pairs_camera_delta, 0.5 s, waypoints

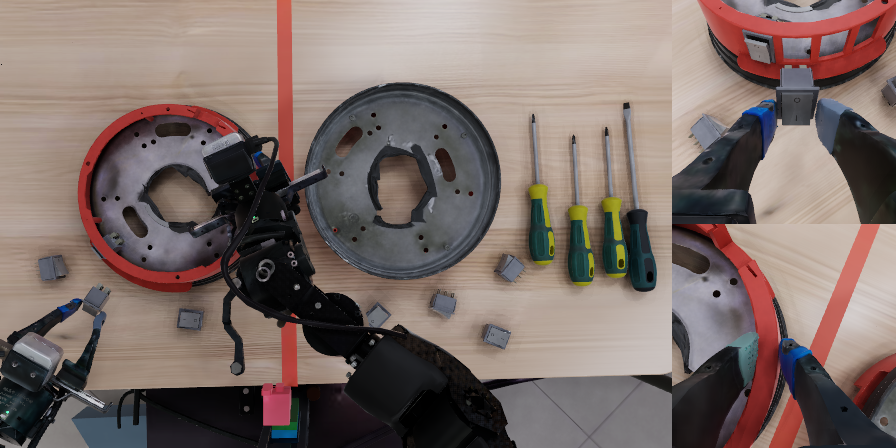R -107 -77 734, -25 -64 73, 91 -41 -4, 13. L -293 104 718, 37 -72 58, 85 52 10, 24. Camera 808, 4 0 -100

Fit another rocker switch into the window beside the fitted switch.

R: position x=+3 y=+9 z=+10 rotation rx=-2.0 ry=+0.6 rz=-0.1 grip=-13 | L: position x=+11 y=-11 z=+11 rotation rx=+4.3 ry=+4.6 rz=-3.7 grip=-24
